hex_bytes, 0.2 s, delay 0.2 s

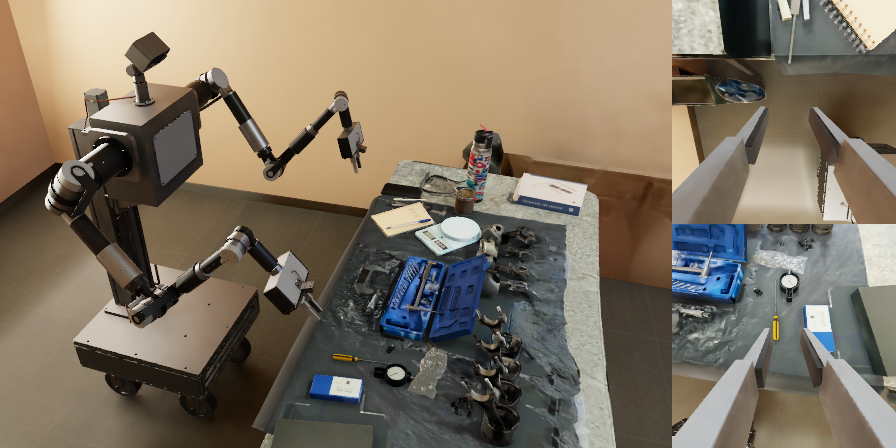R -52 1109 1205, 61 78 -11, -18 1 -98, 23. L 86 1179 2120, 23 97 -8, -32 0 -95, 35. Base. Head 0 43. Camera 1304, 0 56 83, 100 0 0

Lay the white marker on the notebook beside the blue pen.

800800800800800800BA580080080080080080096E87E800801800800
